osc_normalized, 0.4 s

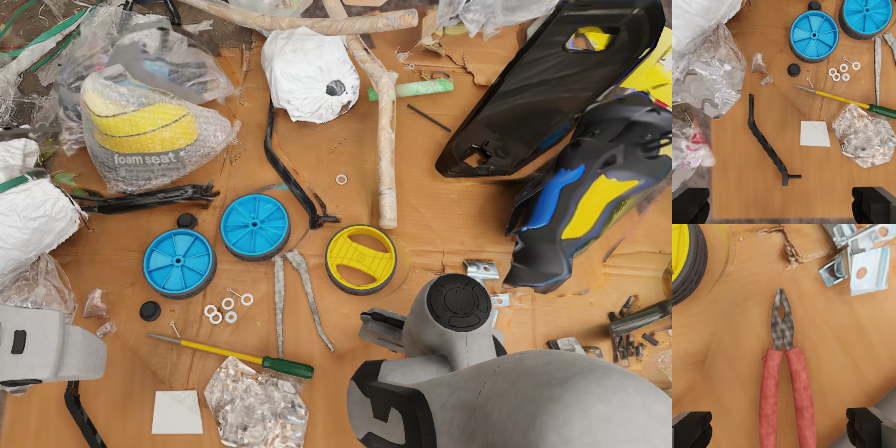R 367 -231 95, 0 0 -100, -39 -92 0, 76. L 333 244 325, 0 1 -100, -1 -100 -1, 78. Camera 200 -88 973, 41 -3 -91, -7 -100 0

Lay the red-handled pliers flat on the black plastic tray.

[-0.080, 0.016, -0.046, 0.000, 0.006, 0.018, -1.00, 0.000, 0.000, 0.000, 0.000, 0.000, 0.000, -1.00]
